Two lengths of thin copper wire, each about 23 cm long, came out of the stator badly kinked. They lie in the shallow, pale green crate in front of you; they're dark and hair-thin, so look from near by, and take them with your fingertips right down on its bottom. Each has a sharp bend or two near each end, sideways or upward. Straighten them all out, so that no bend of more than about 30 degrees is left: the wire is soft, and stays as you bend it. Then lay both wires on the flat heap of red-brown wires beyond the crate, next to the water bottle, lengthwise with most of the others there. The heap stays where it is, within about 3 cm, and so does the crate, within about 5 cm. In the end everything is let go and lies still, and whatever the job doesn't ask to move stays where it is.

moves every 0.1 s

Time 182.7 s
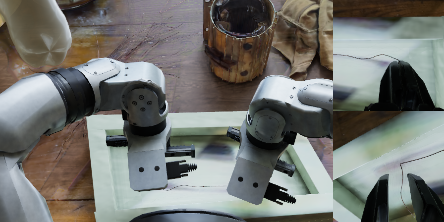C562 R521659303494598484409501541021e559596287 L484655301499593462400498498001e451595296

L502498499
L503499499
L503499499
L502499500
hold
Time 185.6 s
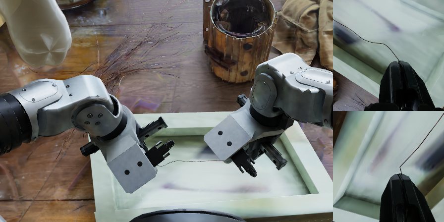C562 R520657310486597481448510585000e557595289 L481653311530595497414525455001e436591285

R501498507496520497500e498506503 L494502511508483495500
R500498507496520497500 L494502510507482496500
R500499507496521496500 L494503510506482496500
R500499506496520496500 L494503509505483496500e489508492
R501499506496519496500 L494503508504483496500e490509493
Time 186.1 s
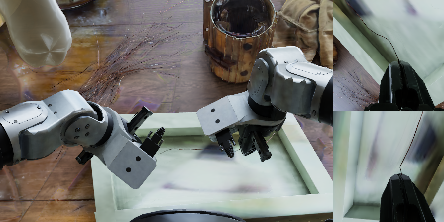C562 R519657313485597480476516596000e554597291 L479653316536592516432538437001e431592281

R502499504497514497500 L496501506503488498500
R502499505498513497500 L496501505502489498500
R502499504498514496500 L496502505502488498500
R502499504498514496500 L496503505502487498500
R502499504497513497500 L496503504501488498500
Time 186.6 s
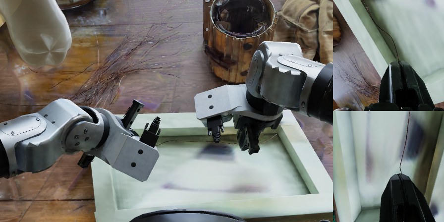C562 R519657315484597480496519598000e551597292 L478653319536589527447544427001e429594279

R502499504497512497500 L496503503500489498500
R502499504498511497500 L496503503500489498500
R502499503498510497500 L496504502500490498500
R502499504498510497500 L496504502500490499500
R502499505498511496500 L495504503500490499500
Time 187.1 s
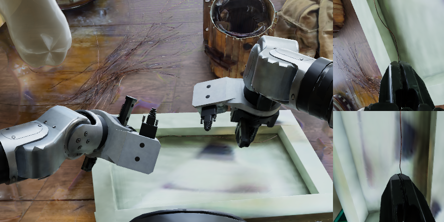C562 R518657316484597480510522597000e549597293 L477653321536587534460547421001e429594279

R502498505498512496500 L495504503500489499500
R502499504498511496500 L496504502499490499500
R503499504498511497500 L496504502499490499500
R503499504498511496500 L496504503499489498500
R502498505498512496500 L496504503499488498500
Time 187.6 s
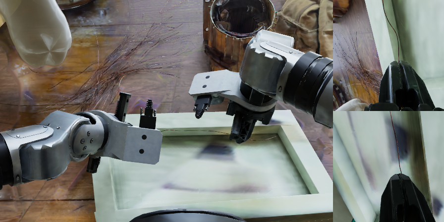C562 R517656318485597479528525593000e545598295 L476654324533585541477549416001e430594280

R502499504499511496500 L496504502499490499500
R504499503499507497500 L497503500499495500500
R504499502500503498500 L497503499
R504499502 L498503498
R504499501 L498503498
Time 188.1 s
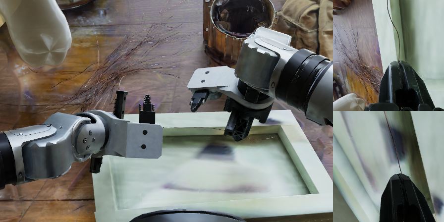C562 R517656319486597479534525591000e543598295 L475654325531585543483550415001e430594281

R504499501e503503500 L498503498
R504500501e503504500 L498503497
R503500501 L497503498
R503500501 L497503498
R502500501 L497502499
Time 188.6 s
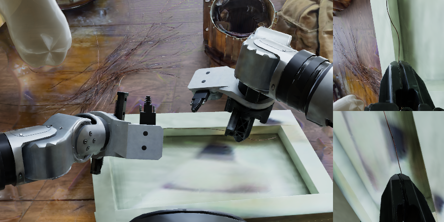C562 R517656319486597478534525590000e544599295 L476654324532585543483549415001e430595281

R502500501 L497501500
L497501500
L498501500
L498501500
L498501500
L498501500
L498501501
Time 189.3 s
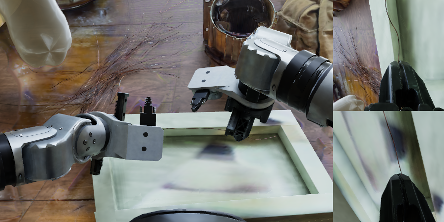C562 R517656319486597479534525591000e544599295 L476655324532585542482549415001e430595281

R501500501500501500522 L498501501
R501500501500501500522 L498501501
R498500500500500501514 L502498501
R495501498 L507497501
R497495499 L502497501
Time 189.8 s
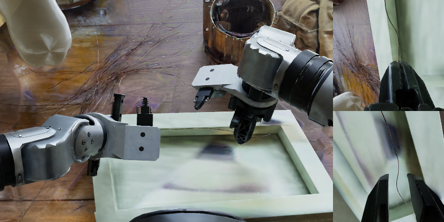C562 R519656320487597480537523590021e544599295 L474655324529586542483548414001e430595280

R497488499 L497497501
R498486500 L494498500
R499487501 L490498501
R500487502 L488498501
R500486503 L485497501
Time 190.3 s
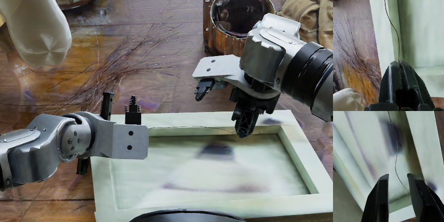C562 R519651320486597479536524590021e544596295 L470655324530585542484548414001e427595277

R500490502 L490498501
R502493500 L491500504499498500500
R503495497 L491502506498494500500
R503495496 L488503508497491499500
R502495495 L487504507495490498500
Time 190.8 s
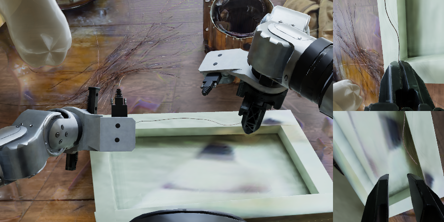C562 R521648320486597480537524590021e546594294 L464655327527586543489547413001e426596275

R501495495 L488504507496491498500
R502494494 L489503507496492498500
R502494494 L489504507496492498500
R502494494e501490496 L488504508496491498500
R501495494e500490496 L488504508496491497500
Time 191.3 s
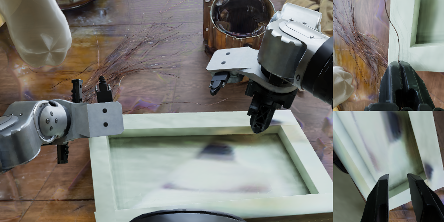C562 R524645319487597481537522590021e548591292 L458657330522588542502543410001e427596277

R501497493 L489502507497491497500
R499499494 L489502507497491498500
R497499497 L490502508496491498500
R496499498 L488503509496491498500
R496499498 L487503509497490497500e500506504
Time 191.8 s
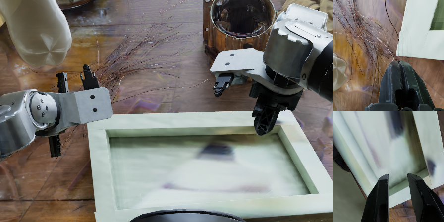C562 R525645318487597480537523590021e549590291 L452659334518590540515538409001e427597278

R496499498 L490502508497491497500
R496499498 L491500510498492497500
R497500498 L490499511498491498500
R498500499 L489502510498491497500
L489503509497490497500
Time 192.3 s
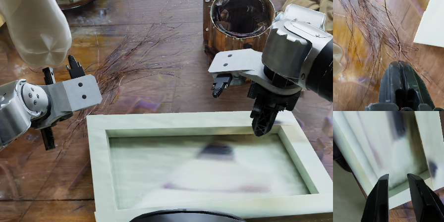C562 R524645317486597480536524590021e548589291 L446661337514591538527534410001e428599281

L489503509498491497500
L491504509498491497500
L491506508498491497500
Re496495499 L492506508498491497500
Re496495499 L492505508498492497500
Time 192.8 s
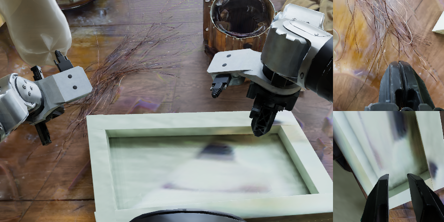C562 R524644317486597480535524590021e548589291 L441664340511593536539530413001e430601284

L492504508498493497500
L493504508499493498500
L496501506500495498500
L498502504500496498500
L498504503500496498500
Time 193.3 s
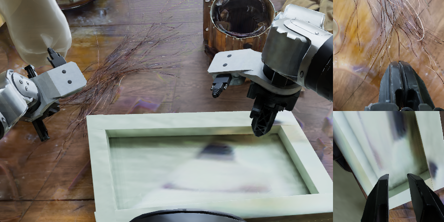C562 R524645317486597479536524590021e548588291 L438667342509593535545527415001e431603286

L499505503500496498500
L499504504500497498500
L499503504500497498500
L499503504500497498500
L500503503500497498500
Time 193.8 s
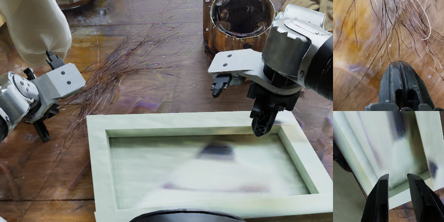C562 R524645317486597479536524590021e548588291 L437670343508594534549526417001e432605287

L500503503500497498500
L500503503500497498500
L499502504500497498500
L499502504500497498500
L499502503500497498500
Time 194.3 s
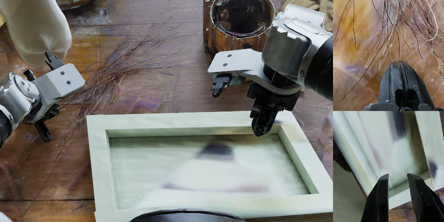C562 R524645317486597479536524590021e548588291 L436672343507594533551525418001e433607289

L499503503500497498500
L499503503500497498500
L499502503500497498500
L500501503
L501500502
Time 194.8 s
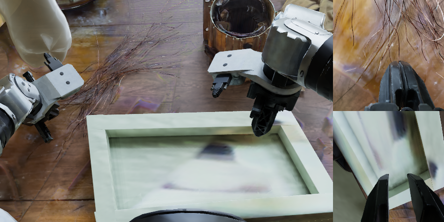C562 R524645317486597479536524590021e548588291 L436674344507594532554524419001e434609289

L501499502
L501498502
L501498501
L501498501
L501498501
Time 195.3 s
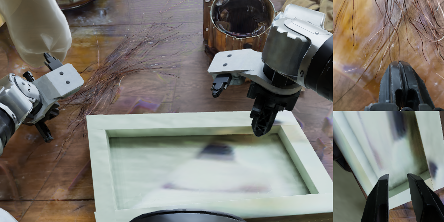C562 R524645317486597479536524590021e548588291 L436674344507594533554524419001e434609290

L501498501
hold
hold
hold
hold
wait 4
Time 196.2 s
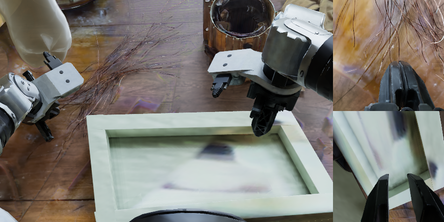C562 R524645317486597479536524590021e548588291 L436674344508594533555523420001e434609289

L500500500500500500514
L500500500500500500514
L500500500500500500509
hold
hold
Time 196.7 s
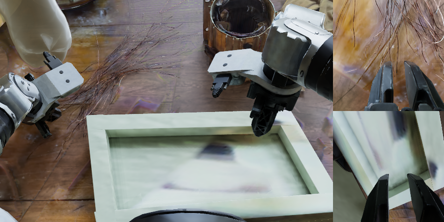C562 R524645317486597479536524590021e548588291 L436674344508594533555523420013e434608289

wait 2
L499500499
L498483494
L497467488
L497461481
L496465476497502502500
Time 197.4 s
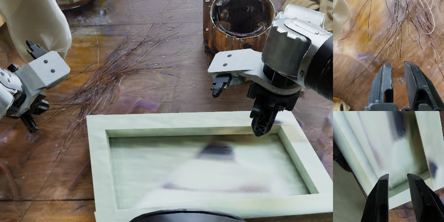C562 R524645317486597479536524590021e548588291 L434660341509593536557525422013e430601284

L495466475497502502500
L495466474497502502500
L497481483497502502500
L500495491497502502500
L501503497498502502500
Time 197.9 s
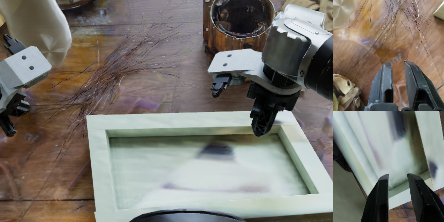C562 R524645317486597479536524590021e548588291 L431649334509594534557523421013e426596276

L501502499
L501502500
hold
hold
hold
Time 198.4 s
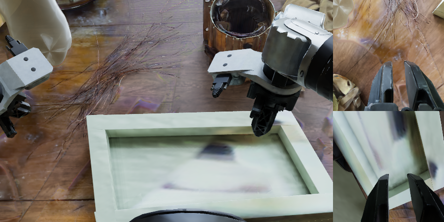C562 R524645317486597479536524590021e548588291 L431650334508594533556524420013e426596276

hold
hold
hold
hold
hold
